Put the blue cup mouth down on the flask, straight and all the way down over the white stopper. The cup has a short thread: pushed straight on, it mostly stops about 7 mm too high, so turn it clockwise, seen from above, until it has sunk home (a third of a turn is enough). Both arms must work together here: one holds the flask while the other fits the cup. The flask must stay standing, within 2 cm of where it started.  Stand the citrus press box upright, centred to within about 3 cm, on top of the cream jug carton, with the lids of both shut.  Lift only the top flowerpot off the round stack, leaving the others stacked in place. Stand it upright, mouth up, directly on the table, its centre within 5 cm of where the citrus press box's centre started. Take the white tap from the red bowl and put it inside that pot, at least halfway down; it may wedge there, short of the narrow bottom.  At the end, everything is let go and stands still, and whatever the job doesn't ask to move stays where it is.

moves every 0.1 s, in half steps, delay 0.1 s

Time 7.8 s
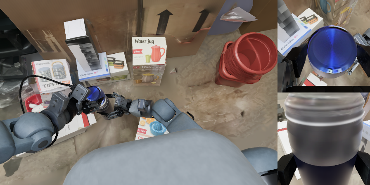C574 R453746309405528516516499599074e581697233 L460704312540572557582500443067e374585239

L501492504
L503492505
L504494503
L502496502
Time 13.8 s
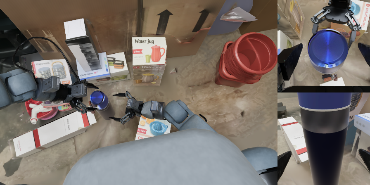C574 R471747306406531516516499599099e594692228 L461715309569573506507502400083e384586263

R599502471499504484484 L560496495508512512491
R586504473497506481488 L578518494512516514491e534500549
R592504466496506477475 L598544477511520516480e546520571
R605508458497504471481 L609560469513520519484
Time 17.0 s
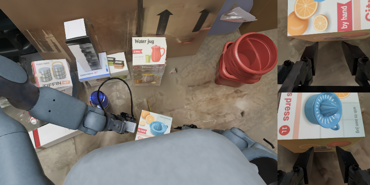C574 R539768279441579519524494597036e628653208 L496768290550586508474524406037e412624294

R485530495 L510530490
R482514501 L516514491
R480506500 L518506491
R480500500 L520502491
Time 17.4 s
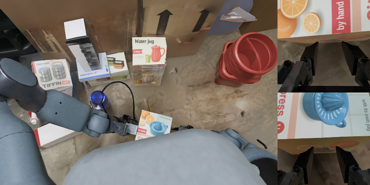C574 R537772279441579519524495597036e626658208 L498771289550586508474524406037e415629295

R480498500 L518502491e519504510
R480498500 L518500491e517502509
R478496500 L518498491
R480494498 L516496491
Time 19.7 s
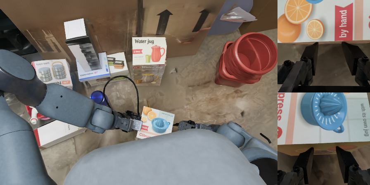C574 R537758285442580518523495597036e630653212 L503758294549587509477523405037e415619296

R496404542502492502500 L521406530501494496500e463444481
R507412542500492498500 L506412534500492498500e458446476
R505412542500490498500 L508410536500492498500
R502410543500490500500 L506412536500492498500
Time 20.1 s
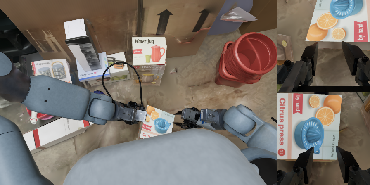C574 R538740294441580514517496598036e635647218 L506740300550586511482523404037e409607293

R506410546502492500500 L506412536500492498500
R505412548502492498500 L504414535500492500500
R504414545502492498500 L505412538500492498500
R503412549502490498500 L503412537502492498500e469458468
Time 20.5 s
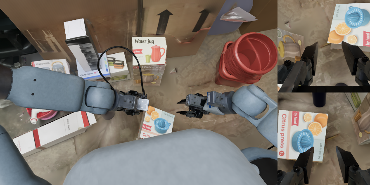C574 R539725301441580510512496599036e638643226 L507725306551585513487522403037e406597289

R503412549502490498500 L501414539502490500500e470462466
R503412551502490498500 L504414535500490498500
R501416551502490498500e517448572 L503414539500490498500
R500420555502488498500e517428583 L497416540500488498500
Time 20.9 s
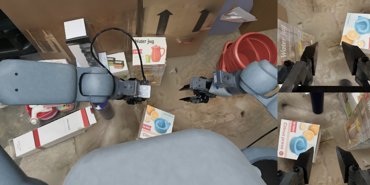C574 R539707311441581506505496600036e641637237 L508707313550585516494522403037e401588283

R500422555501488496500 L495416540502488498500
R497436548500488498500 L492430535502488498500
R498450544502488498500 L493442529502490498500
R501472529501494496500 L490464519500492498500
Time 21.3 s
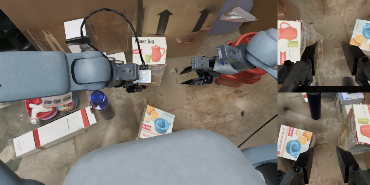C574 R538691321441581501495495600036e643618254 L507692320550584521502523403037e399581278

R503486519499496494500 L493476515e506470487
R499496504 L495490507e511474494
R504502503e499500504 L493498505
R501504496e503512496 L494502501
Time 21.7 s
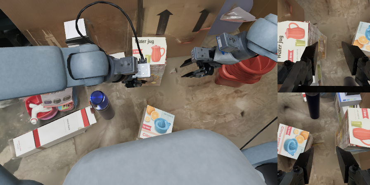C574 R538688325443582500492495600036e641602262 L507688322550584523505524403037e399577275

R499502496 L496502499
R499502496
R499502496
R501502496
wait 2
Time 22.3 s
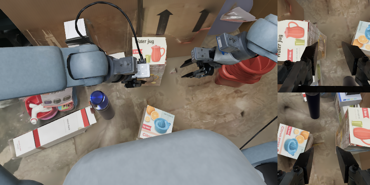C574 R538688324443582500493495600036e641604261 L506688322550584523505523403037e399576275

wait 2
R499514492500502502500 L499510494
R499526486 L501520486500502502500
R496556467495506505500 L502548466499506504500
R497578453493508505500 L503568450499510504500
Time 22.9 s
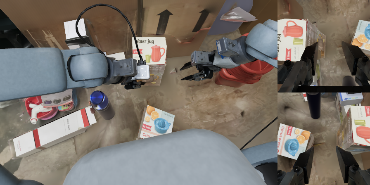C574 R538694322441581501495495600036e642611257 L506692321549584523504524403037e400578277

R497600430491510506500 L504586432497514506500
R495604426492512509500 L505592428497514506500e525538539
R495602416492516511500 L508594426497516504500
R501596415495516507500 L506594426499516504500
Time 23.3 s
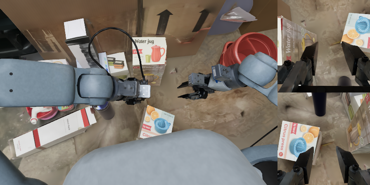C574 R538715308438578503504499600036e642630241 L507709308548586518493524403037e404586284

R510590404495520505500 L507588428500518502500
R514584401497522504500 L511584427500520500500
R518584400497522504500 L510590437502518500500
R520586404499522504500 L509598441502518498500
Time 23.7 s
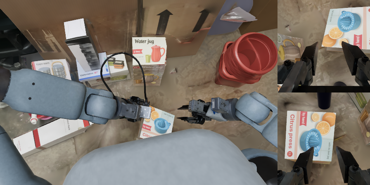C574 R540733290437576512518499598036e639637219 L509727296550586514480527406037e409598291

R515582430498514502500 L504596458500512500500e511592520
R510572455496508501500 L498590475500506502500e504588511
R506550487 L498570491
R505538495 L494558497
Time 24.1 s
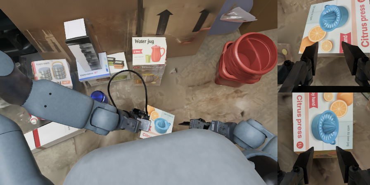C574 R542745280437576516525501597036e636638209 L509742290551585511474527407037e411611295

R501530504 L494552501
R502532502 L492554501
R502534502 L494554501
R502536502 L494552499
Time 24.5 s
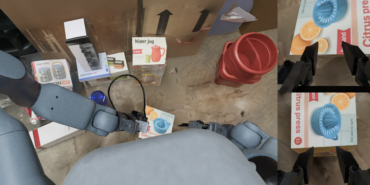C574 R542753280437576516525501597036e634643210 L508754290551586511474527407037e413620295

R502530502 L496542499
R502524500 L496536499
R502518502 L500524500
R504512503 L500516498
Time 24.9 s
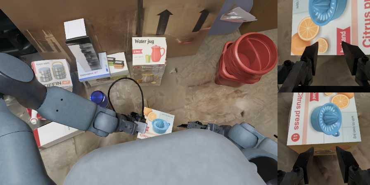C574 R542757280437576516525501597036e633646210 L507761291551586511474527407037e415625296

R502506502 L502506498
L503502496
L503502496
L503502496
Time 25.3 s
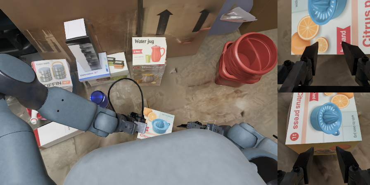C574 R542758280437576516525501597036e633647210 L507762291551586511474527407037e415625295

L503502496
L503502496
L502502498
L502502498
L503502496
L503502496
L502502498
L502502498
L503502496
R500512500 L494490501
R502524498 L483476503
R502544498 L462480509
R500558498498502500500 L446492515
R498552500 L457530510
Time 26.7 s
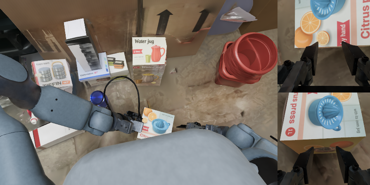C574 R543765280437576516525501597036e631651211 L502759292551585511474527407037e412623294

R498542502 L478560508
R493530503 L498568498
R491524502 L507564495
R487514504 L517542495e533534510
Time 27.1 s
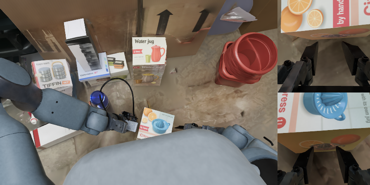C574 R542773281437576516526501597036e628657211 L498769293551586511474527407037e412628294

R485508503 L521524496e530520512
R481504505 L523508494
R479502504 L522504492
R479498506 L526500493
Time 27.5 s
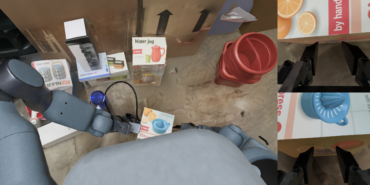C574 R539775282437576516526501597036e626660212 L501774292550586511474527407037e417632295

R472496507 L528498493
R475484505 L528486493
R475470505 L526474493
R475462505 L526464493499504494500
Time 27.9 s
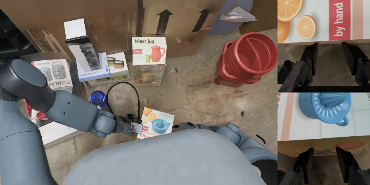C574 R538775282439578515526501596036e625661212 L502774292548587512474527407037e418633296

R479458504e502490488 L528462491497504493500
R481468505e500494490 L528472489497502493500
R481478505 L527480487499502494500
R481482505 L527484487499502494500
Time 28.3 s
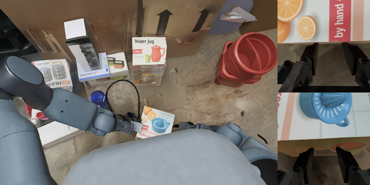C574 R537772282439578516526501596036e626660211 L502771293548587512474527407037e418630296

R481482505 L527486487497502493500
R481482505 L527486487497502493500
R481482505 L527486489498502491500
R481482505 L527486489499502492500
R481482505 L527488489499502494500
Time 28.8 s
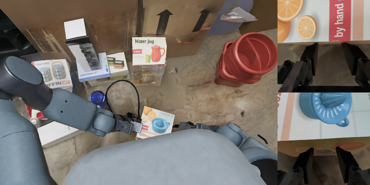C574 R538771282439578516526501596036e626660211 L502770293548587512474527407037e417629296

R481482505 L527488487499502494500
R481484505 L527488485497504493500
R481484505 L527488485497504493500
R481484503 L527488487497502493500
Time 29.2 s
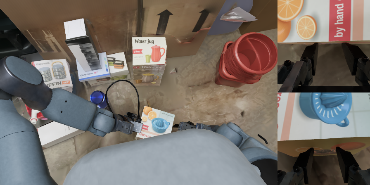C574 R537771282439578516526501596036e626660211 L502770293548587512474527407037e417629296

R481484505 L527488487499502494500
R481484505 L527488487499502494500
R481484505 L527488487497502493500
R481484505 L527488485497504493500
R481476503 L527480487497502493500
